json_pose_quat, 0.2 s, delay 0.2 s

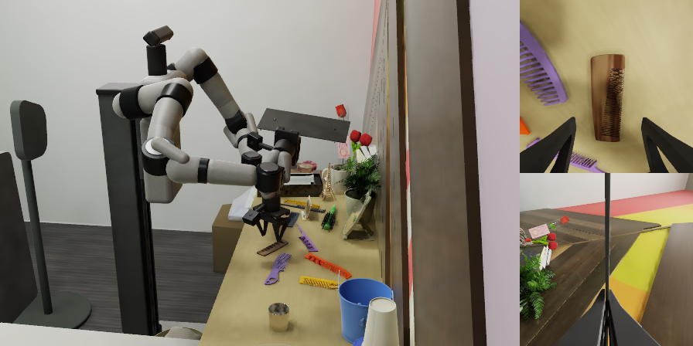R 428 -197 396, 22 95 22, 8 -24 97, 2. L 361 -151 48, 1 0 -100, -81 59 -1, 60. Camera 497 -1751 841, -10 93 -34, 99 11 0
{"right": {"position": [0.428, -0.197, 0.396], "rotation": [0.037, 0.110, 0.616, 0.779], "gripper": 0.002}, "left": {"position": [0.361, -0.151, 0.048], "rotation": [0.004, -0.454, 0.891, -0.003], "gripper": 0.060}}

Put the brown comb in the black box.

{"right": {"position": [0.427, -0.197, 0.396], "gripper": 0.000}, "left": {"position": [0.363, -0.149, 0.042], "rotation": [0.003, -0.455, 0.891, -0.002]}}
